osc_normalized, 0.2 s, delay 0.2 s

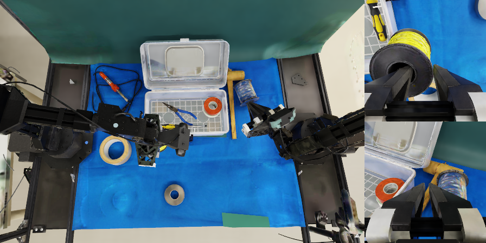R 102 -225 143, 86 44 -27, 46 -89 1, 3. L -40 108 168, -2 -5 -100, -99 10 1, 24. Camera -164 13 890, 27 0 -96, -1 -100 -1

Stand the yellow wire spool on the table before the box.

[0.018, -0.007, -0.010, 0.013, 0.106, 0.207, 0.86, -0.160, 0.007, -0.081, -0.025, 0.006, -0.114, 1.00]
